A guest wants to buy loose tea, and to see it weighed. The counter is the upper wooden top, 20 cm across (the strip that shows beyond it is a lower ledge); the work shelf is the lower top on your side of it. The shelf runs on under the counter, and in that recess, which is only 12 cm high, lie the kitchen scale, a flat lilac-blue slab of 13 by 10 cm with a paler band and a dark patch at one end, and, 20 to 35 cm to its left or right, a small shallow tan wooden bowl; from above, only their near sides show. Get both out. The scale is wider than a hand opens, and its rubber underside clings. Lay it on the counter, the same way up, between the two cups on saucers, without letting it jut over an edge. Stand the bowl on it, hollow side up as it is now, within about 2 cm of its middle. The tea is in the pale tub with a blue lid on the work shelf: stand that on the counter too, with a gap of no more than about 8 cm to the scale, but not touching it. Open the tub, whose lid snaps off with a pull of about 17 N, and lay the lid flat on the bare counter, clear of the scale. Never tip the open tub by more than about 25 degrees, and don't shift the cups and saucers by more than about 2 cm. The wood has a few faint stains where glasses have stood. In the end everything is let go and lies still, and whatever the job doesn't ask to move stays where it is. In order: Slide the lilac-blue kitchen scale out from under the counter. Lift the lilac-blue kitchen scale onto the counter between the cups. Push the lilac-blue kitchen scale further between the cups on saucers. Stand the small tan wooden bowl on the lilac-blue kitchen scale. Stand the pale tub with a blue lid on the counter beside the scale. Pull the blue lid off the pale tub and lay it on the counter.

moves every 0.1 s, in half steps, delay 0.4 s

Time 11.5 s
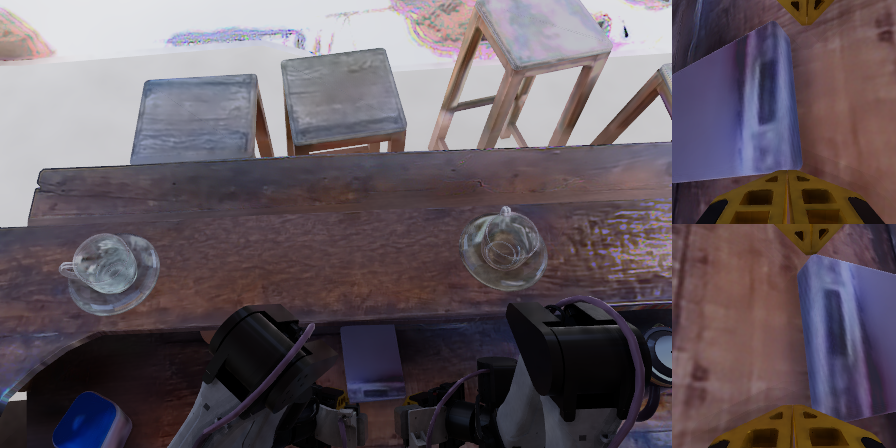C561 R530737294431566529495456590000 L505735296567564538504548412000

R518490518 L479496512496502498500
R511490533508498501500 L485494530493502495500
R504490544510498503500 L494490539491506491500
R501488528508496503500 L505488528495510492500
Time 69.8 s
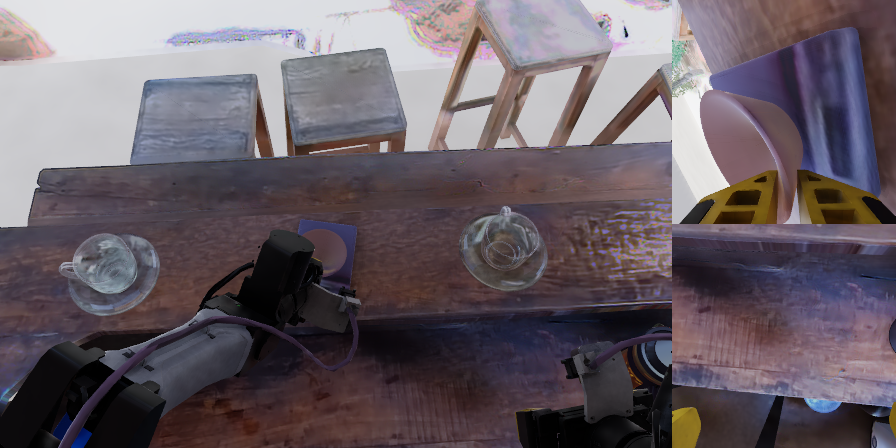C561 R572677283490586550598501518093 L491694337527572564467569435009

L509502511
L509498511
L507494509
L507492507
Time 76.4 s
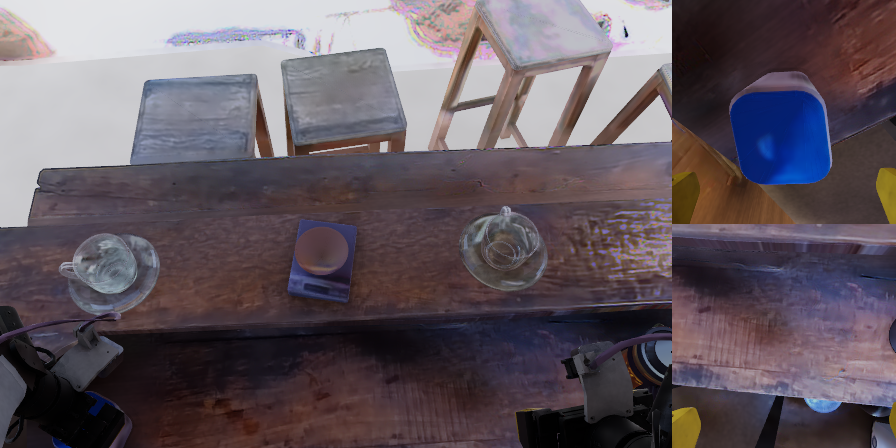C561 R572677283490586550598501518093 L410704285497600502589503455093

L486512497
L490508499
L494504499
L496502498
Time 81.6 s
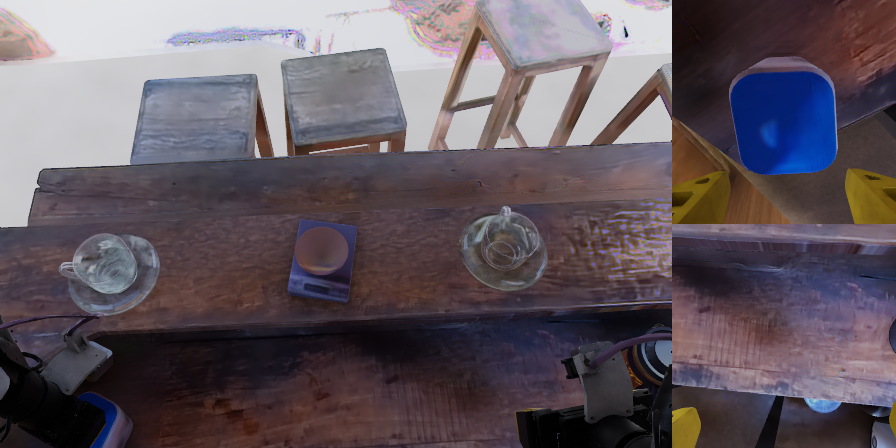C561 R572677283490586550598501518093 L407704283500600498590499457061

L498498504
hold
hold
hold
L500500502502500500523
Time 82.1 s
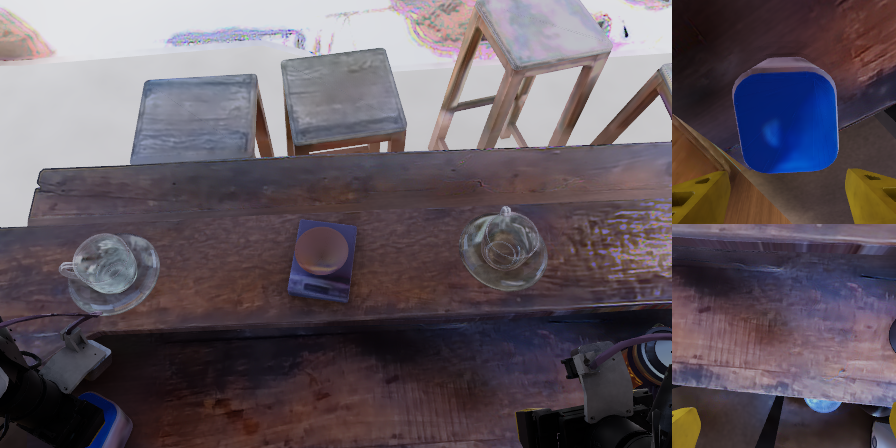C561 R572677283490586550598501518093 L407704283500600498590499457061

L502500500502498500523
L502506500502498500524
L502512500500498500511
L502520498500498500506
L504526496
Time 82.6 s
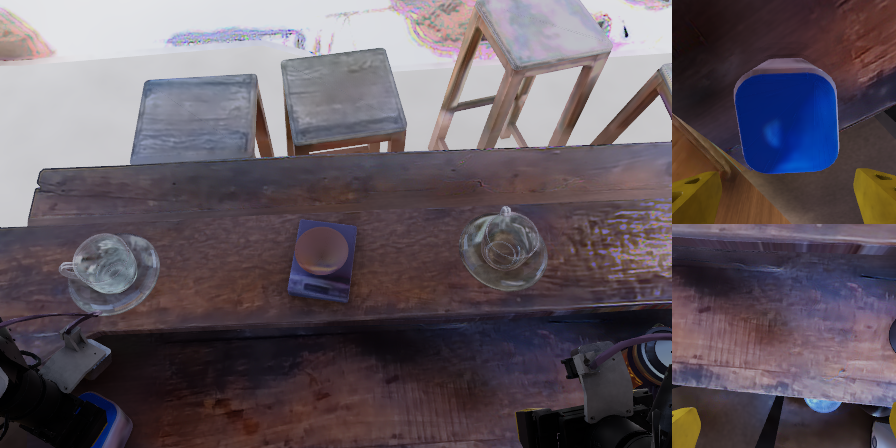C561 R572677283490586550598501518093 L407704284500600499590500457076

L507532491
L509530489496498496500
L509526489494498497500
L509520489496498496500
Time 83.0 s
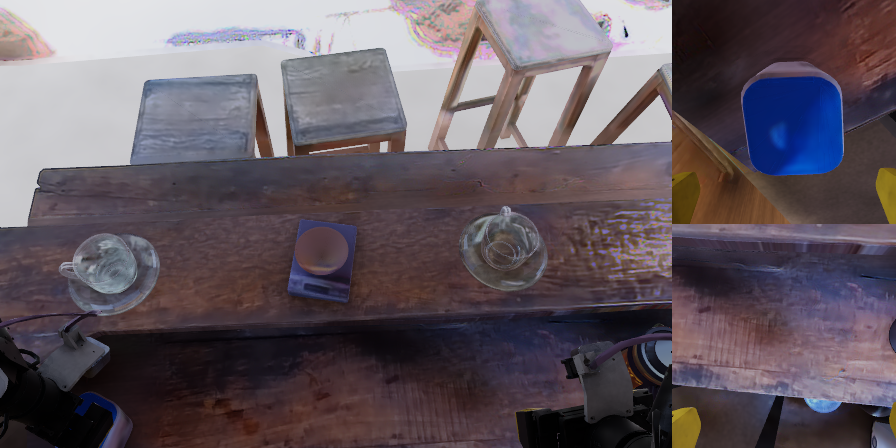C561 R572677283490586550598501518093 L406703285499600501590501457093

L509518489496498496500
L509518487494498497500
L511518487494498497500
L509516487494498497500
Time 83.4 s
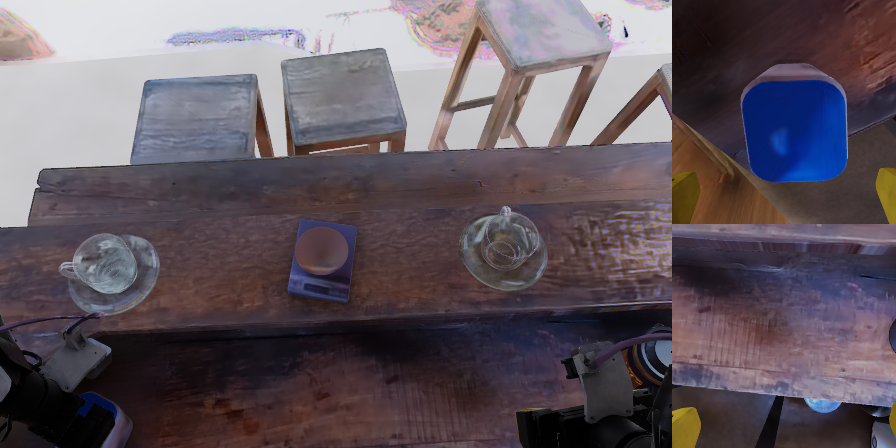C561 R572677283490586550598501518093 L406705285498600501590502457093

L505508491
L500502496
hold
hold
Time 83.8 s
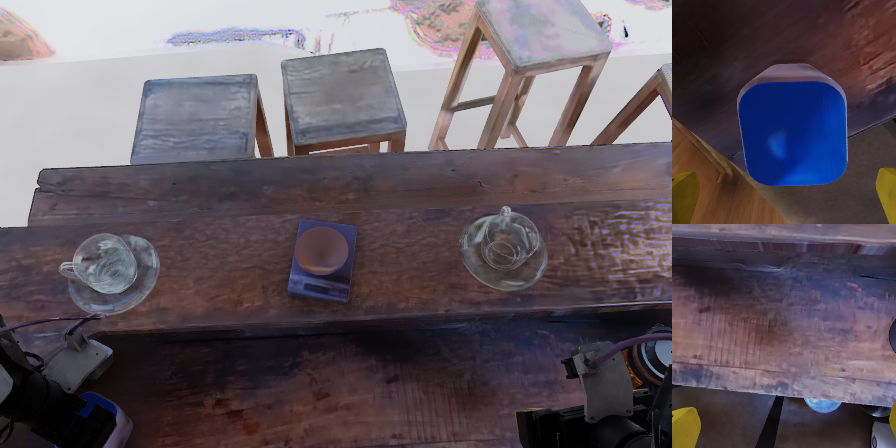C561 R572677283490586550598501518093 L407707284499600500591501458093

L500518498
L500534498
L500544498
L498542502
L493530507504500504495
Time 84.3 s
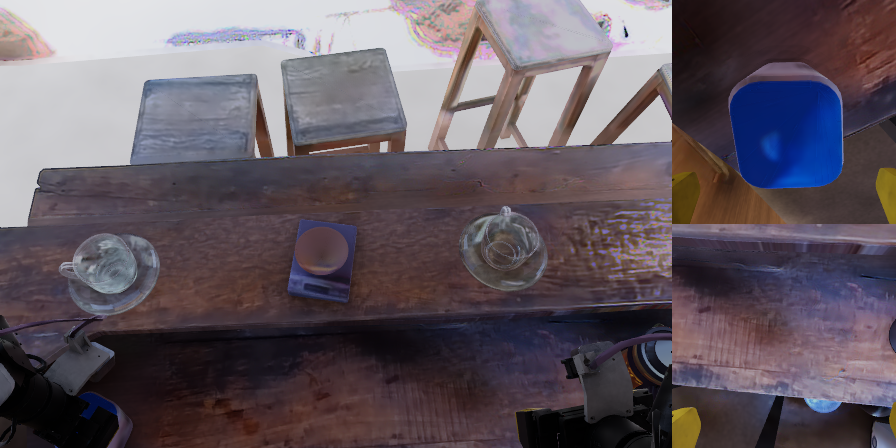C561 R572677283490586550598501518093 L407708284500600499591500458093

L491522509505500506495
L491512509505502506490
L493506507502502504493
L494502505
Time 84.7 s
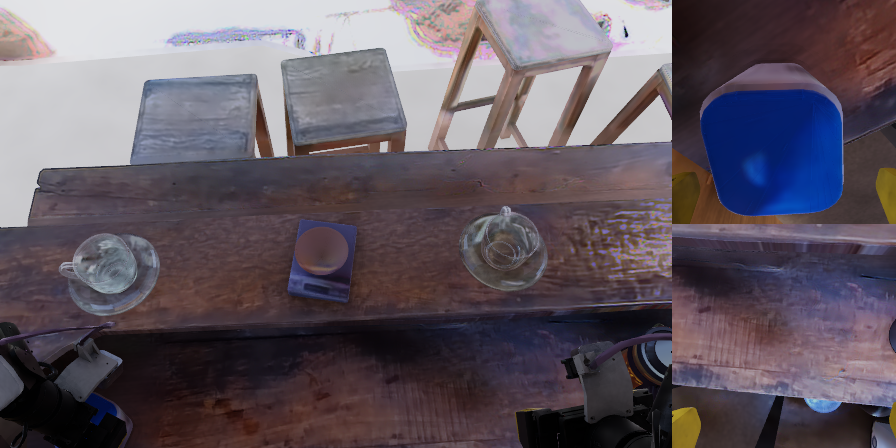C561 R572677283490586550598501518093 L408715282502600497591497459092

hold
hold
hold
L498498500500502500477
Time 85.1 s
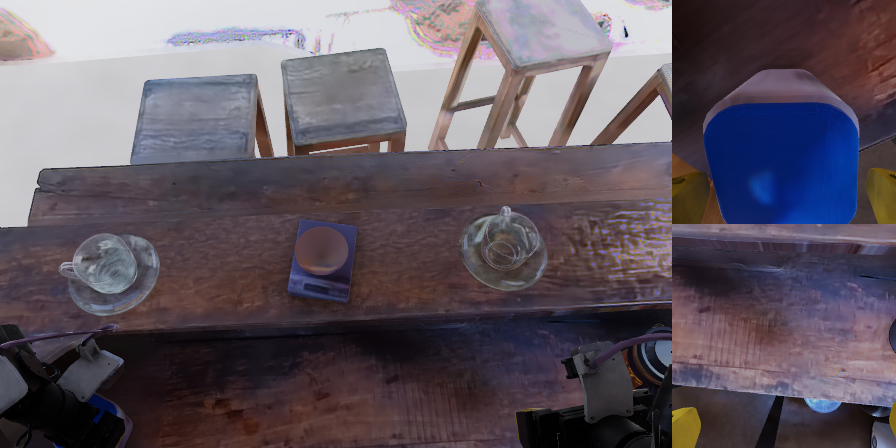C561 R572677283490586550598501518093 L408716283500600499591500459082

L498498500500502500477
L498498500500500500486
L498498500500500500487
L498498500500500500487
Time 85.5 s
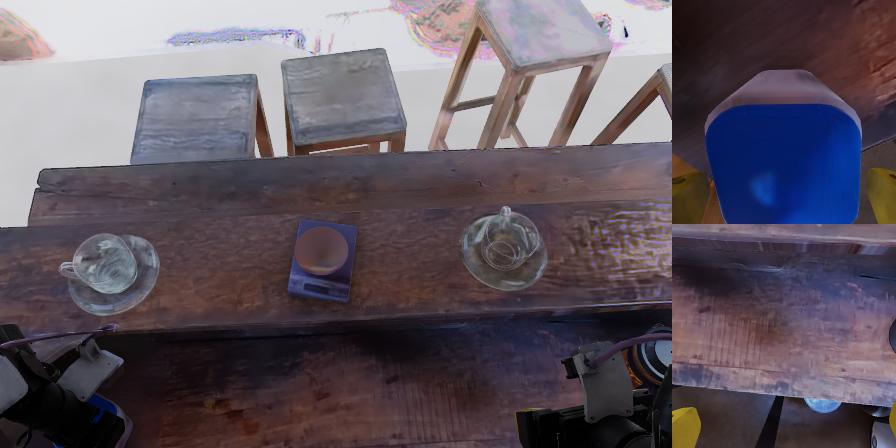C561 R572677283490586550598501518093 L407716283500600499591500459074

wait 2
L500484502
L500468502
L498434502
L494404505
L494418505
L502450498
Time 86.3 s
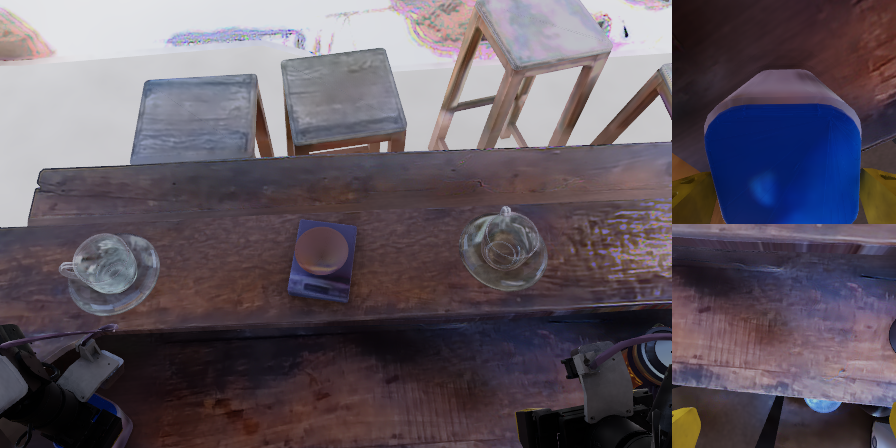C561 R572677283490586550598501518093 L408716283501600498591498459073

L511484489
L511494487
L504494496
L500494500
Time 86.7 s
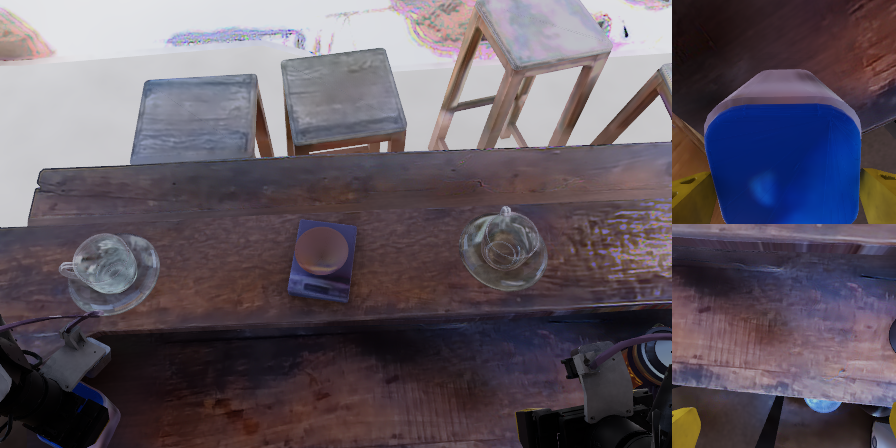C561 R572677283490586550598501518093 L406705285498600501591502459073

L500494502
L498494502
L496494502
L496496504
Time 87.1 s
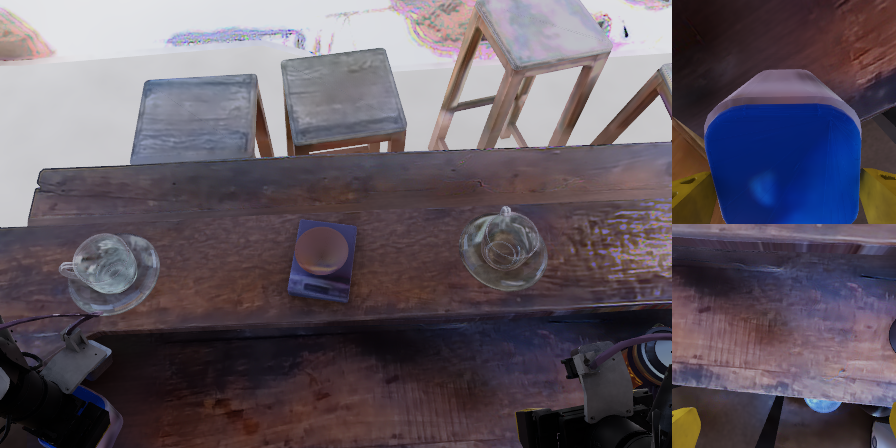C561 R572677283490586550598501518093 L408704283501600498591499459073

L498498504
hold
hold
R471504509506500499500
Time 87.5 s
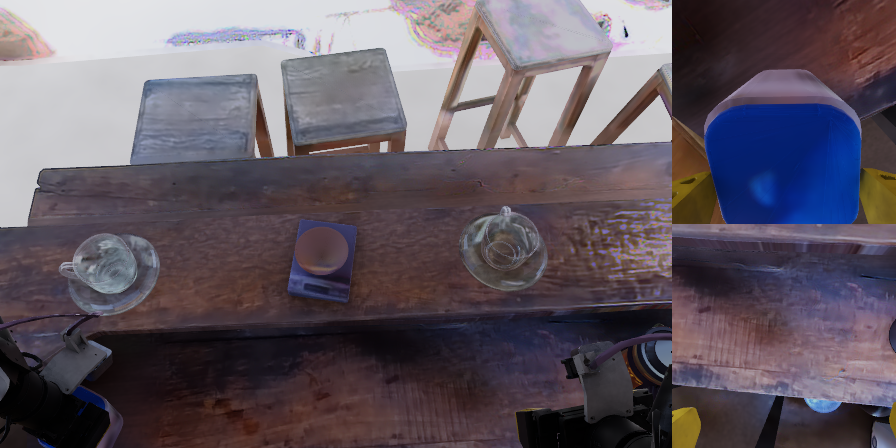C561 R572677283490586550598501518093 L408704283500600499591499459073

R443506517510500501500
R420512526512502501500
R452506521510512501500
R460504528512520501500 L519480508500494502490
R461504532514524501500 L540462516500488502490
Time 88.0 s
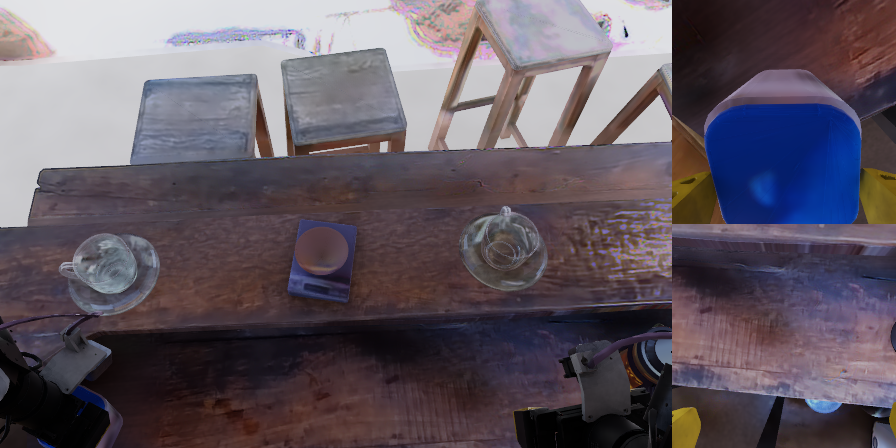C561 R568678284488585550598501522093 L408704283500600499591499459073

R437508536516518500500 L558444523500482500490
R461502530514518503500 L545458512498480498490
R465500537516522502500 L549462505496474496490
R460502540518524502500 L558462502493472495490
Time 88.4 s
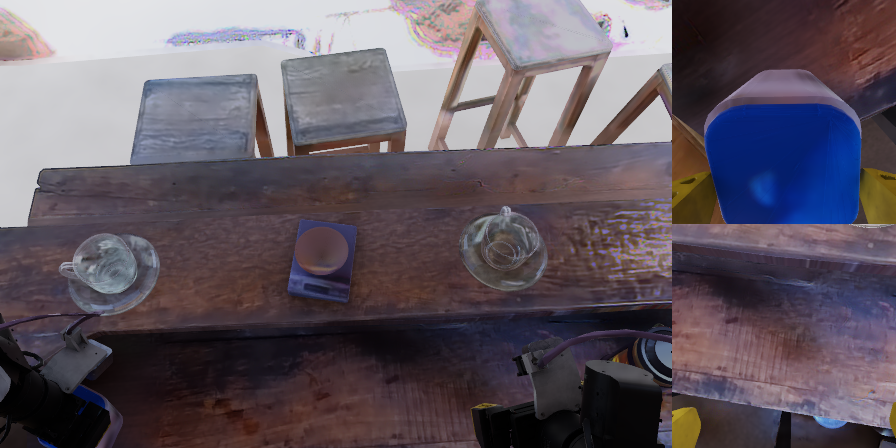C561 R556679286486583554597500524093 L410702285499600499591501458073

R434506542520518502500 L569452509493470495490
R455502534516518502500 L549460507496476496490
R462496542522522504500 L547462510496472496490
R454496545526522504500 L553464513493470495490
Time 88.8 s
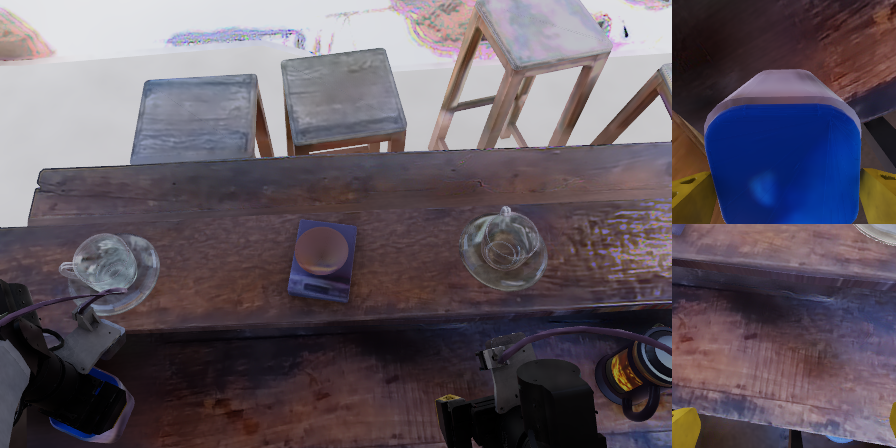C561 R546680289486580558597500523093 L417694288498600501593502464073

R432496547531518505500 L565456524494470497490
R451494539525516506500 L546466518496474496490
R456490542527520505500 L544472520494472497490
R448484547531518507500 L548476522491470495490
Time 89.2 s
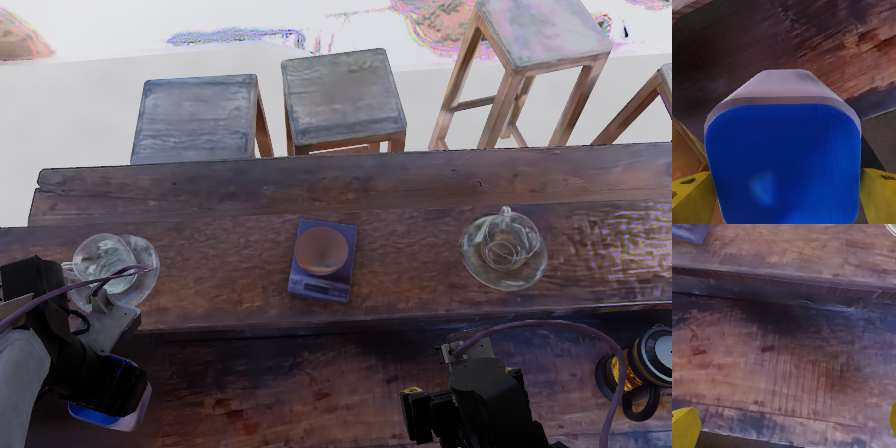C561 R536683293488578562598499521093 L425687292498600500596502472073

R428490547531516507500 L560468535492470497490
R446482543527514509500 L545478526494474497490
R442468550531516513500 L541480530494472497490
R433466555535516513500 L545484532490470497490
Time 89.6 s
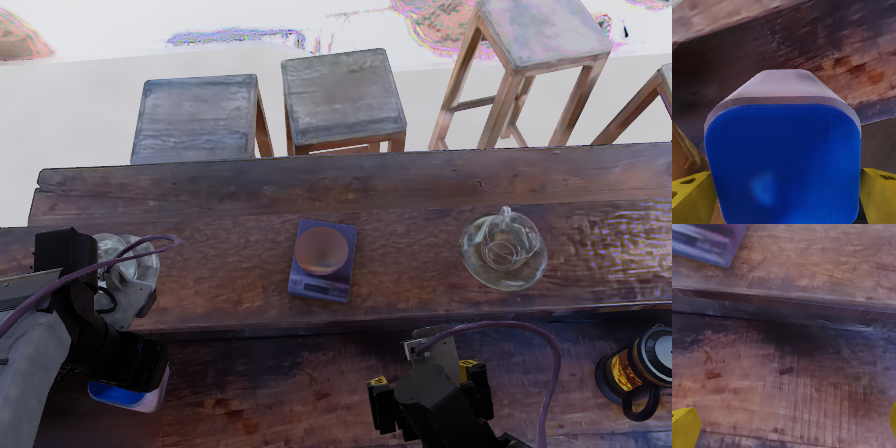C561 R526686296490574567598496520093 L433680297498600501598502481073

R417476552535514511500 L555478547490470497490
R440476542529512509500 L542486536494476499490
R442472544529514511500 L538492537494476499490
R436472546531516513500 L540496538492478499490
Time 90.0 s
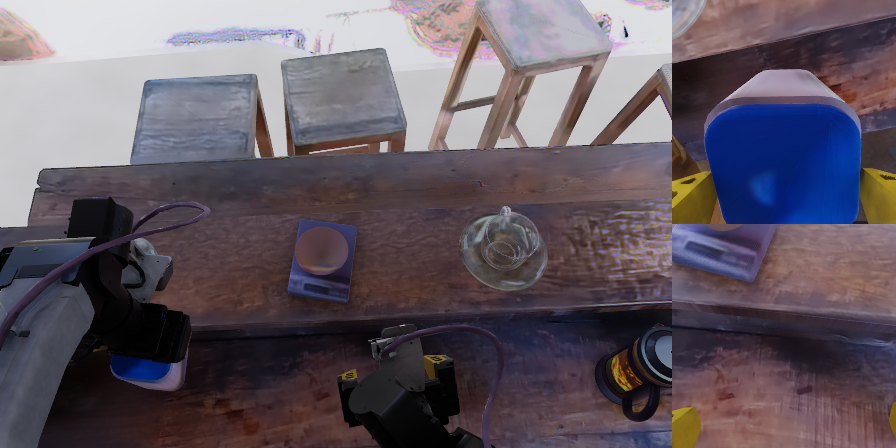C561 R517688300490568573598495518093 L440675303499600500600501491073

R416480548531514511500 L549496556492480499490
R441482536527512509500 L540500544494486499490
R443478536527512509500 L534508545494488499490
R439478538529514511500 L533514549492490499490
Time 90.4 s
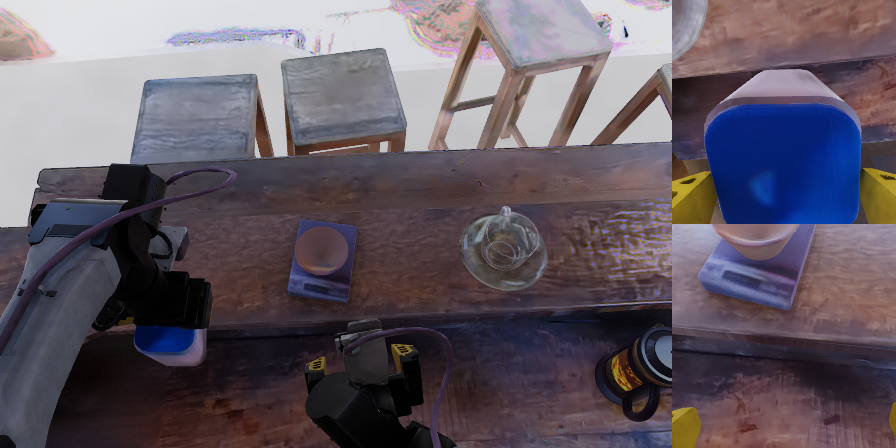C561 R506689304490561579599495516093 L447671311499600500600501499073

R420484542531514509500 L542520566492492501490
R441484530527512509500 L535520549494494501490
R444482527529512509500 L528526542494496501490
R440480526531514509500 L520528536494496501490
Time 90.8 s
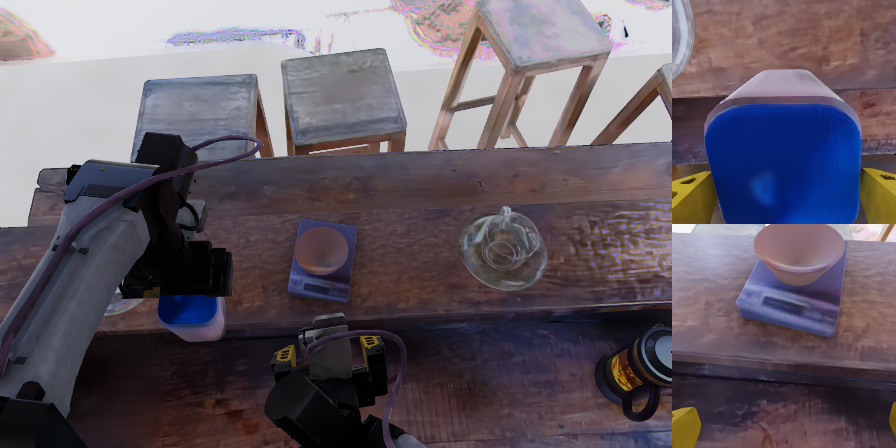C561 R496690308490555583599495515093 L452670319499600501600501503073

R420484530533512509500 L523534550496496500490
R442486520527510505500 L520532536496496500490
R447482515529512505500 L512536525
R453480513531514505500 L507534515
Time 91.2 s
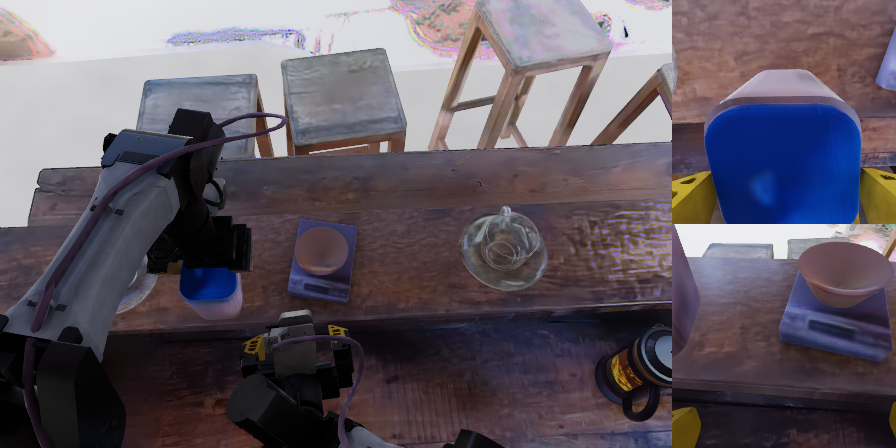C561 R485691312491546588599496513093 L457672328499600500600501504073

R445484511531512505500 L505534516
R452488507526510504500 L503536514
R464486505524512502500 L503534512
R477486512520512502500 L503532508
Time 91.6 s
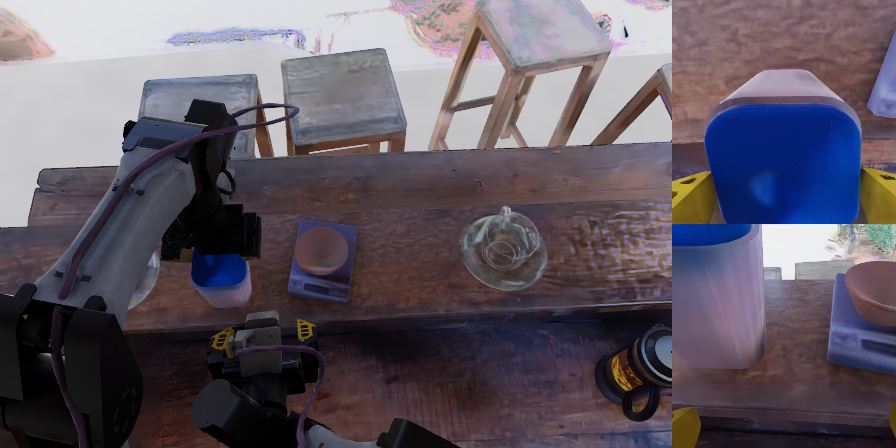C561 R474692314491536593599498511093 L460675334499600499600501505073

R485490515516510502500 L502530504
R492496517512510501500 L502530502494498501490
R494500517512508501500 L500530500494498501490
R494502517510508501500 L500532498492498501490
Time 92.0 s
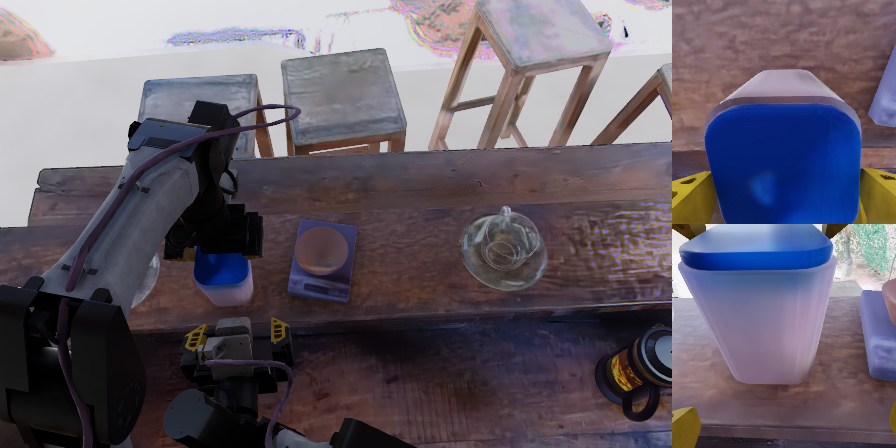C561 R464692316492525596600498509093 L460677335499600500600501505073

R495504515510508501500 L500530496492498501490
R495502515510508501500 L500532496492498501490
R499500512508508501500 L500530496492498501490
R505498510506508501500 L502530496492498501490
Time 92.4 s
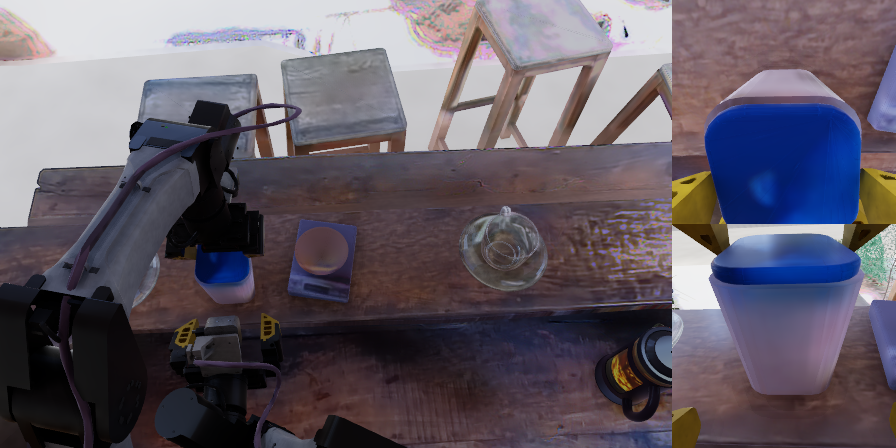C561 R462692317492521597600498509093 L460678336499600501600501505073

R509496507506508501500 L499528494492498501490
R509498507504508502500 L499528494492498501490
R511498507504508500500 L499528494494498501490
R511500507504508500500 L499528494494498501490
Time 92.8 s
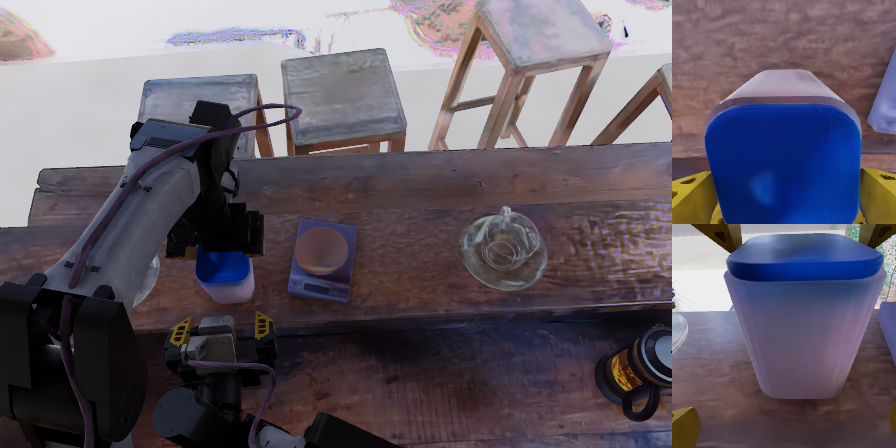C561 R460693318492520598600498509093 L460678336499600500600501505073

R509500505504508500500 L499524494494498501490
R507502505 L500516498
R504500504 L502506500
hold
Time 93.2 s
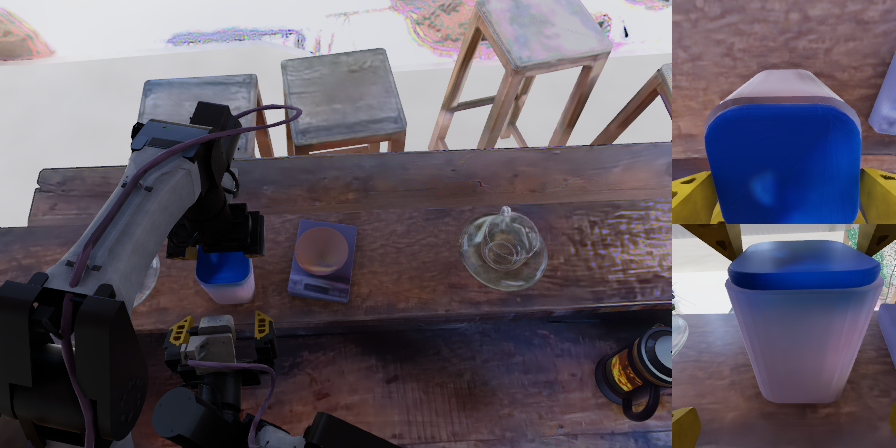C561 R460692318493519598600498508093 L460680336499600500600501505073

hold
hold
hold
hold
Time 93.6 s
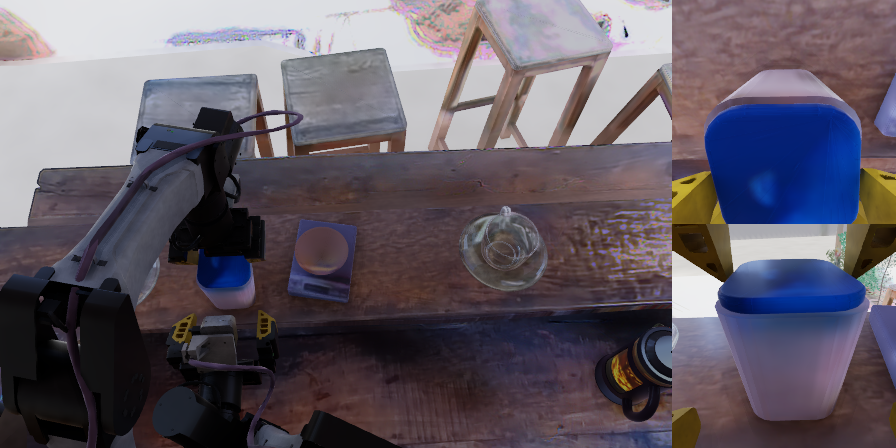C561 R461693319496517598600498505093 L460681336499600498600501505073

R496502524
R495506551
R493512571498500500500
R493518577498500498500
R490518561
R486520544495494494500
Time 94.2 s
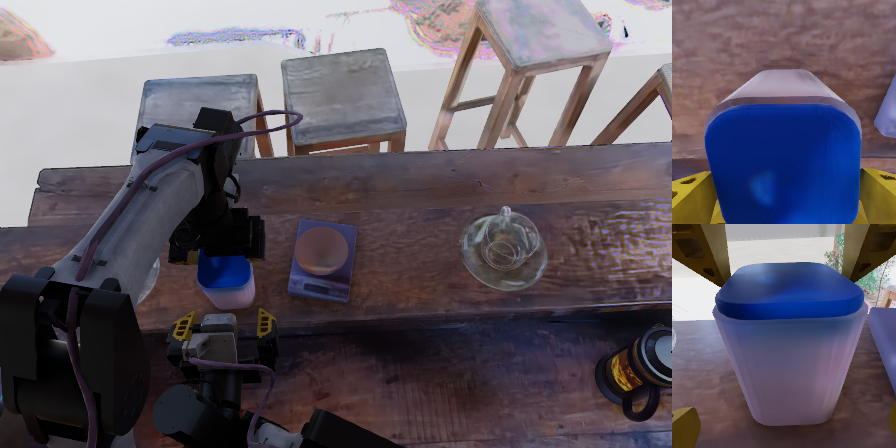C561 R461692322497516599600499503093 L460681336499600498600501506073

R488520521495492494495
R488518505495492494495
R492516499495492494500
R492514497495494494500
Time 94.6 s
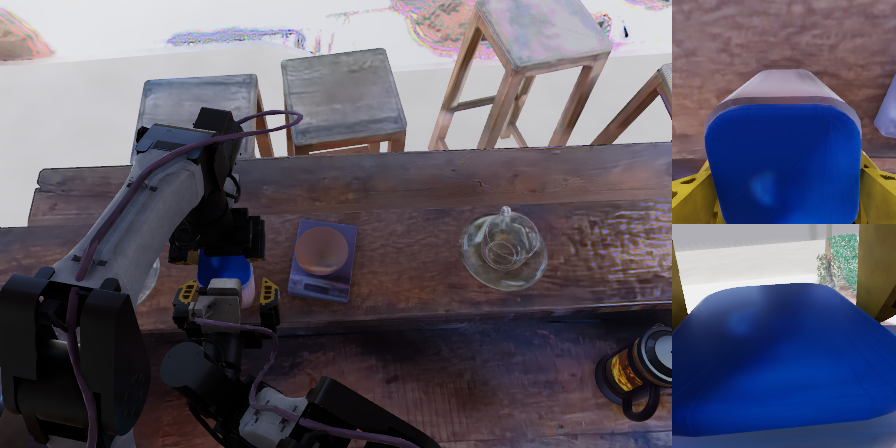C561 R461693334500515599600501500093 L460681336499600498600501506073

R492512497496494496500
R494512497496494496500
R494512497496496496493
R496510496498496496493
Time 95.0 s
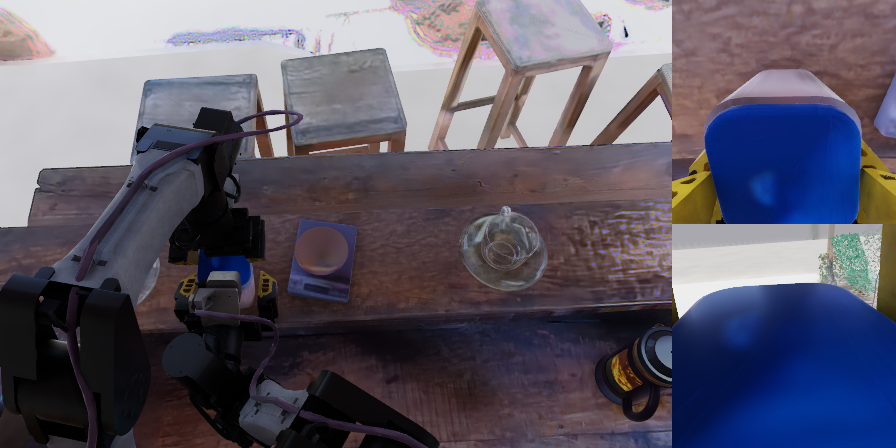C561 R461693335499516599600500501089 L460681336499600498600501506073

R498506498498498498495
R498504498
hold
hold
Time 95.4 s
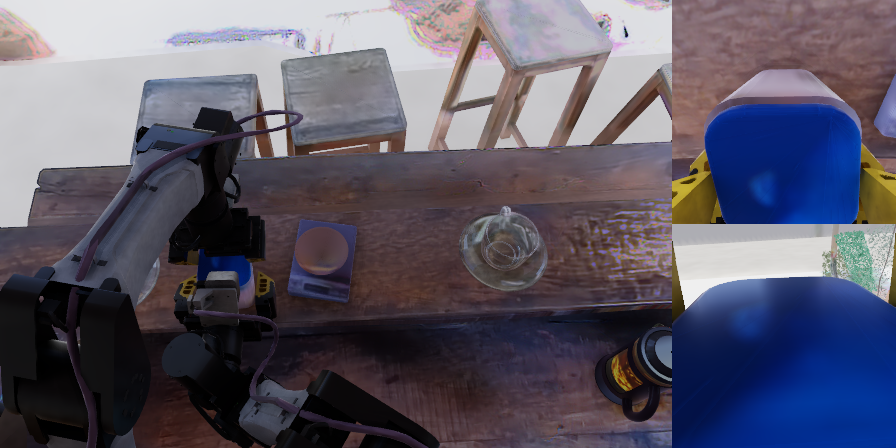C561 R460694335497517599600499503085 L460681336499600498600501506073

R500498500500500502478
R500498500500500502478
R498498498500500502485
R498498500500500502485
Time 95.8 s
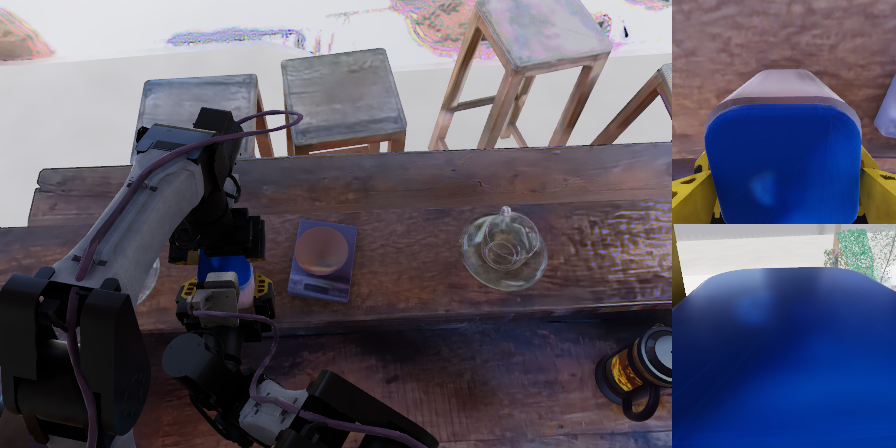C561 R460695335497518598600498504082 L460681336499600498600501506073

R498498500500500502485
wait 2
R498506500 L500496500
R500514500 L500490500
R500514500 L500484500
R500514500 L500478500
R500512500 L500474500
R500512500 L500468500
R500512500 L500464500
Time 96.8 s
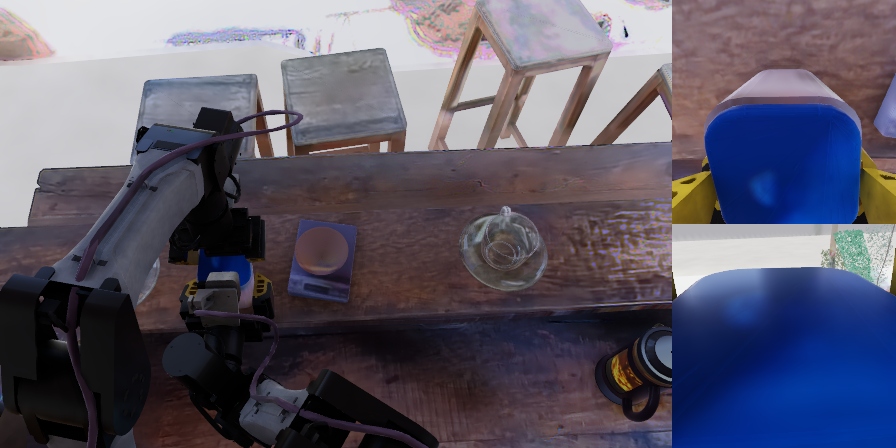C561 R461695335498518598600498502075 L460681336499600498600501506073

R500512498 L500458502
R500512498 L501452506
R502514498 L501446508
R502514498 L499444510
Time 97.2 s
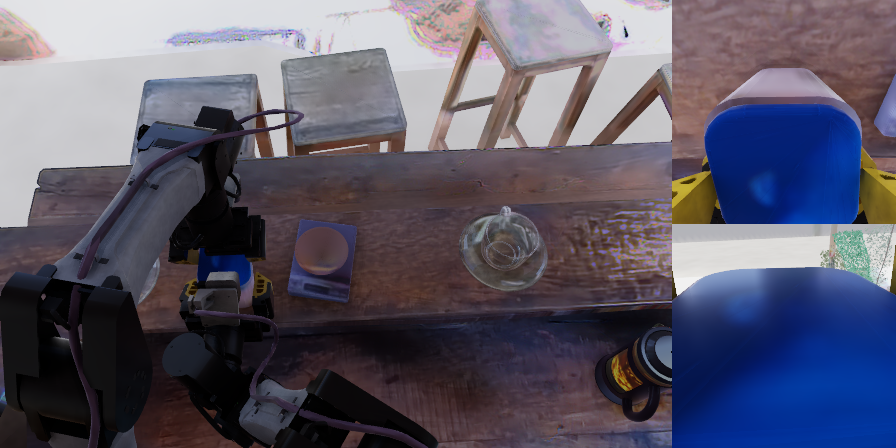C561 R461695336498517598600498502075 L460681336499600497600502505073

R502514496 L499440510506498497490
R502514496 L499436514508498497490
R501516494 L498434516510500497490
R503516494497498494490 L498432520512498497490
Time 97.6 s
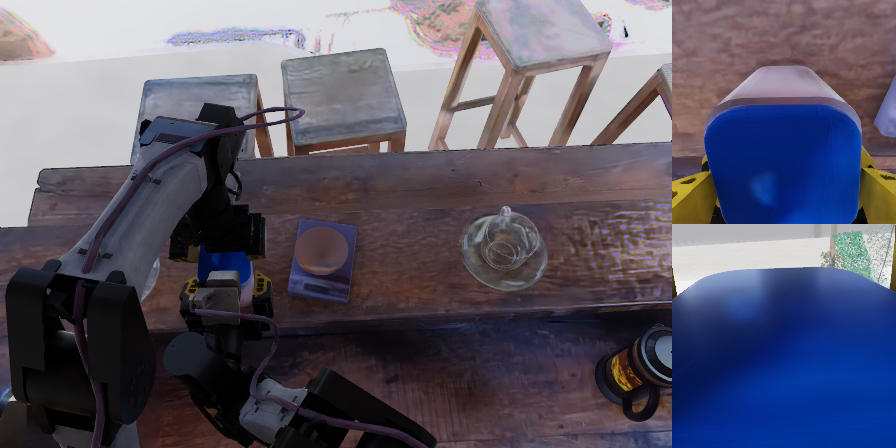C561 R460695336498516599600500502075 L460681336498600494600502505073

R503518494495498492490 L498434518514498497490
R503518494495498490490 L498438516516498496490
R505520493495498488490 L496442516516498496490
R505520493495498488490 L496442516518500496490
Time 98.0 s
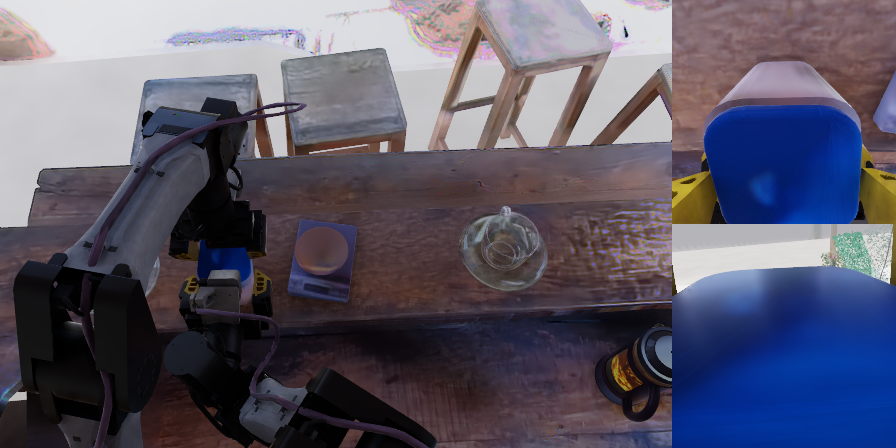C561 R460694336498515599600503502075 L460679336498600491600503505073

R503518494495498488490 L496442518518500496490
R502514496497498490490 L496442518518500498490
R502512496497500494490 L497452510514500499490
R504510496 L496472496506500499490
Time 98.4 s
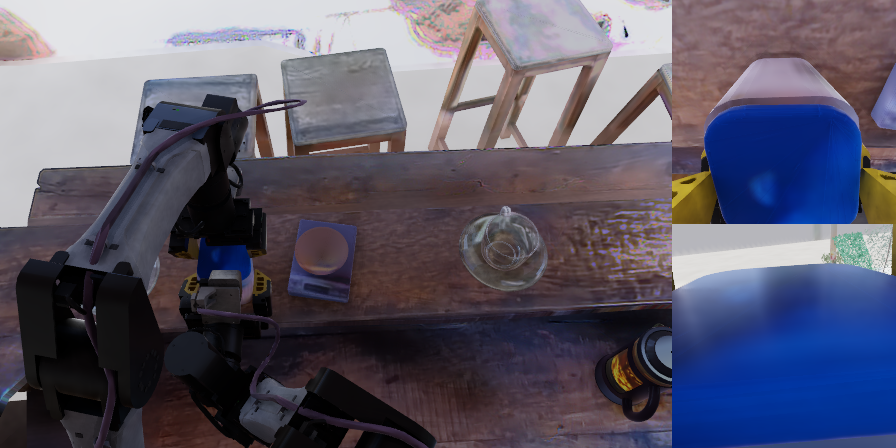C561 R460694336498515599600503502075 L461679336498599490600503505073

R504510498 L495490490
R504510498 L495504490
R504510498 L495508490
R504510498 L495508494
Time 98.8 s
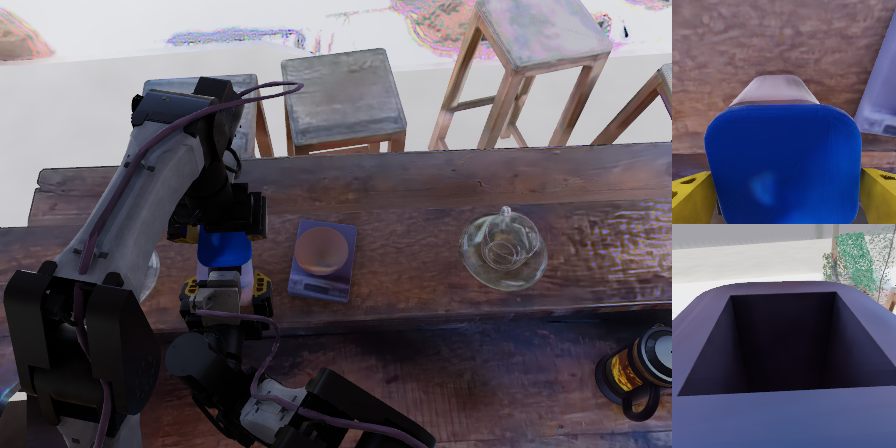C561 R460695336497516599600500503075 L461671340500600500600500505073

R504510498 L496508496
R504510498 L496508496
R504510498 L498508498
R504510498 L500508498
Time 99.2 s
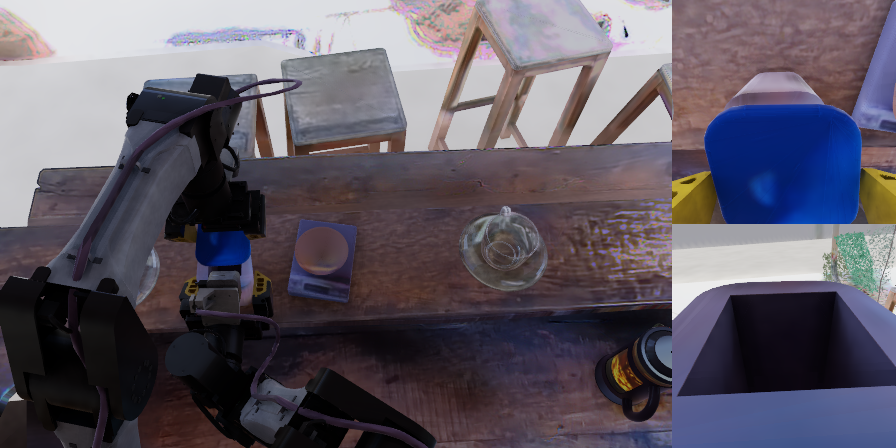C561 R460695336497516599600500503075 L461671339500600499600500505073

R504510498 L500506498
R504510498 L500506498
R504510498 L500504500
R504510498
R504510498
R504510498
